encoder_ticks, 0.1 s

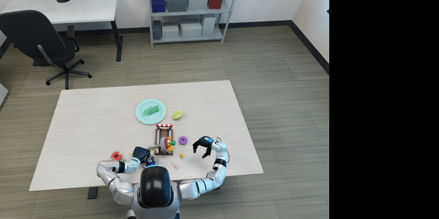R joints -27 -62 -3 38 9 -52 63, 228 -259 149, -63 53 -57, 65 76 -1, 44, tips -56 55 113, -54 107 120, -62 49 36. L joints -67 52 -99 -23 -13 45 45, 258 70 61, 6 -15 -99, 77 -62 15, 19, tips 1 68 123, 1 96 129, 42 42 54. Camera -154 -32 1215, 56 -3 -83, -7 -100 -1
1739,1343,2012,2475,2155,1457,2766,44,-56,55,113,-54,107,120,-62,49,36,1290,2642,916,1784,1902,2564,2557,19,1,68,123,1,96,129,42,42,54

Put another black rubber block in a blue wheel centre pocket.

1739,1343,2012,2475,2155,1457,2766,49,-56,55,113,-54,107,120,-62,49,36,1250,2609,910,1804,1867,2594,2478,1,1,68,123,1,96,129,42,42,54
